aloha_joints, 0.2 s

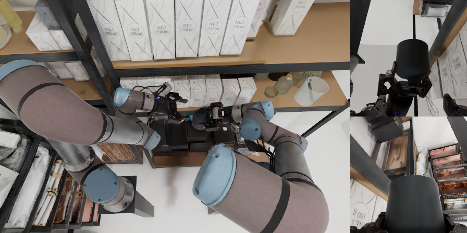R joints 56 -116 154 -108 -39 -115, 321 -104 50, 26 78 -58, -95 31 0, 82. L joints 48 -80 145 -210 -130 25, 317 -38 133, 3 -90 -43, 100 4 -1, 87. Camera -147 26 876, 50 0 -86, -4 -100 -2
[0.840, -1.403, 2.533, -3.666, -2.276, 0.430, 1.00, 0.980, -2.026, 2.694, -1.877, -0.674, -2.009, 0.94]

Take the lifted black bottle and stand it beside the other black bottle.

[0.842, -1.399, 2.525, -3.660, -2.283, 0.434, 1.00, 1.001, -2.019, 2.692, -1.901, -0.671, -1.984, 0.68]
